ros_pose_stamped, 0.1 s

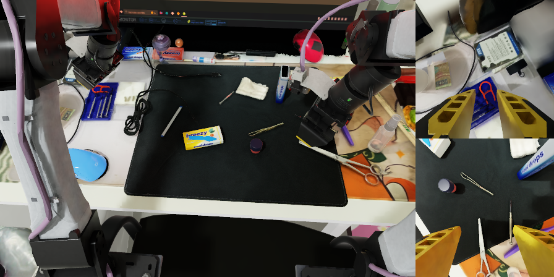R 310 -164 60, 12 34 -93, 87 -49 -6, 83. L 446 351 46, 22 50 -84, 90 -43 -2, 34. Camera -81 3 544, 57 8 -81, 8 -100 -4
right_pose: {position: {x: 0.3095, y: -0.1641, z: 0.0603}, orientation: {x: -0.851, y: -0.492, z: -0.140, w: 0.117}}
right_gripper: {position: 0.0833}
left_pose: {position: {x: 0.4456, y: 0.3511, z: 0.0465}, orientation: {x: -0.810, y: -0.511, z: -0.238, w: 0.160}}
left_gripper: {position: 0.0342}

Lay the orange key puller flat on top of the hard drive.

right_pose: {position: {x: 0.3299, y: -0.1745, z: 0.0652}, orientation: {x: -0.840, y: -0.500, z: -0.178, w: 0.113}}
right_gripper: {position: 0.0843}
left_pose: {position: {x: 0.4452, y: 0.3506, z: 0.0483}, orientation: {x: -0.811, y: -0.511, z: -0.239, w: 0.159}}
left_gripper: {position: 0.0340}
